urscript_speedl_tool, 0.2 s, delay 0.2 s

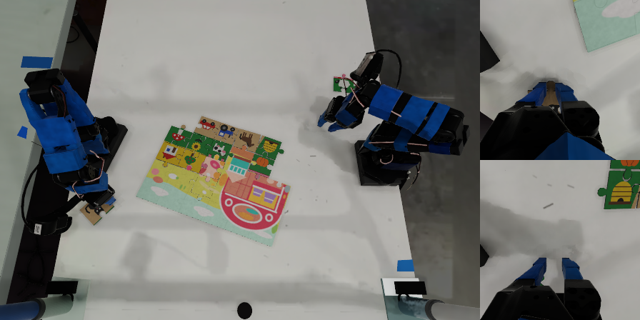R 197 578 317, -17 98 12, -92 -20 35, 17. L -275 624 151, 0 100 -1, 75 -1 -66, 10. Camera 636, 1 93 37, 100 -1 0

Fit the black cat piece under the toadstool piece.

speedl(in_tool([0.000, 0.000, 0.000, 0.00, 0.00, 0.00]), a=5) # right
rq_move(217) # right
speedl(in_tool([0.103, 0.083, -0.040, -0.14, -0.09, 0.61]), a=5) # left
rq_move(236) # left
